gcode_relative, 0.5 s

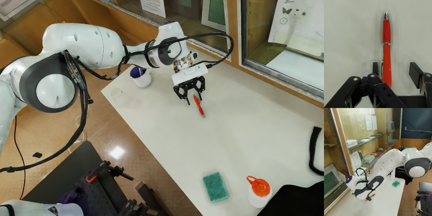R 667 49 23, -21 -33 -92, -87 48 3, 52. Camera 388 -391 714, 18 61 -78, 70 -63 -33

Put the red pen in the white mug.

G91 G1 X-0.8 Y-0.1 Z-0.8 A0.0 B-0.2 C-0.4 S51.9
